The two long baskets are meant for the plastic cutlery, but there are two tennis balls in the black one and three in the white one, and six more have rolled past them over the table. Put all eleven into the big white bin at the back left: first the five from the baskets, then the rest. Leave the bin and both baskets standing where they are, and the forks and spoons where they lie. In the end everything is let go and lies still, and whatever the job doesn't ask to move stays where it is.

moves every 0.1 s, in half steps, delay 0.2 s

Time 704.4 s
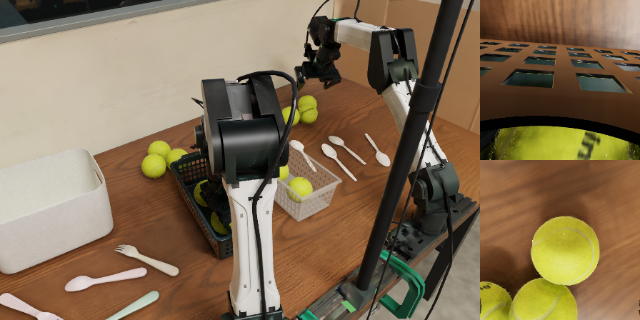C537 R562639531488591539598504520092 L494659398505600503551500414065

L496410499518496504490
L494356500514486504490
L491322505507478502490
L474312524508468504490
L460310532515460506490
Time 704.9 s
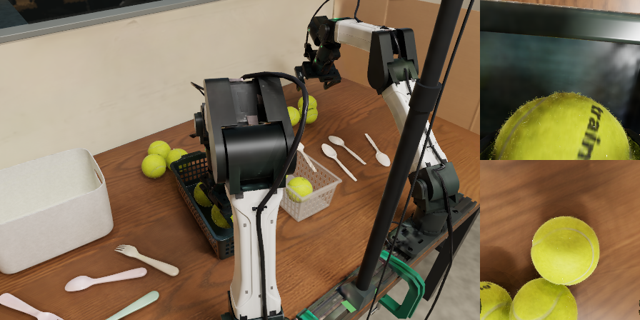C537 R562639531488591539598504520092 L495647394506600501553498416065

L424334524515444507490
L393358520515432507490
L363408515511424509490
L352452512506422506490
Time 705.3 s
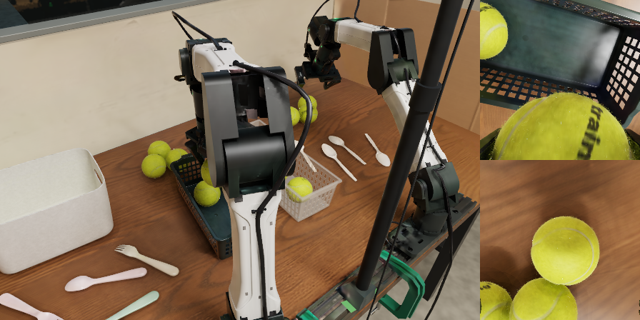C537 R562639531488591539598504520092 L488619396505600503571498429065

L346482506504420507490
L341490504506420506490
L336488503510420511490
L332488502515422512490
